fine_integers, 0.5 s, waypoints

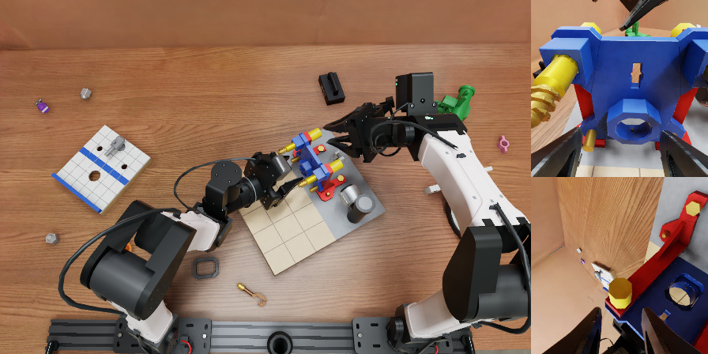R 391 -105 179, 29 74 -61, -62 -34 -70, 32. L 337 -24 113, 50 -83 -25, -86 -51 -2, 56. Camera 25 33 888, 36 0 -93, 0 -100 0
39101,-10537,17936,-20349,9144,552,3221,33675,-2371,11291,18157,-10503,14293,5623

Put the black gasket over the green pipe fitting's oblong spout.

39110,-10480,17988,-20351,9221,522,3284,31509,-436,11121,18191,-10619,13954,5724
